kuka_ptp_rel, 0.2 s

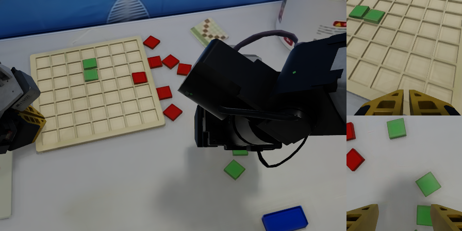R joints 47 80 40 -30 21 57, 232 -65 47, 48 -1 -88, -21 -97 -10, 51. L joints 20 113 59 -37 52 93, 341 218 19, 27 -73 -63, -95 -32 -3, 4. Camera -40 95 546, 53 -15 -84, -27 -96 0

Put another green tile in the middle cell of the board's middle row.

R: PTP_REL {A1 0.13, A2 1.91, A3 -1.17, A4 -0.73, A5 -0.01, A6 0.69}
L: PTP_REL {A1 0.07, A2 0.36, A3 0.41, A4 -0.60, A5 0.17, A6 0.25}
